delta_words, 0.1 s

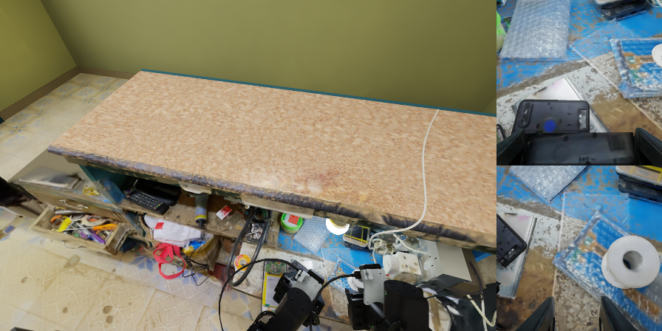R 272 657 155, -5 76 65, 100 0 7, 31. L 160 699 187, 53 51 67, 78 0 -62, 71. Camera 733, 0 74 67, 100 0 0

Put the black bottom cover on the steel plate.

R left 3 near 3 tipaway 1 ccw 3 close 1 L right 3 down 24 tipnear 2 cw 3 tipleft 2 close 1
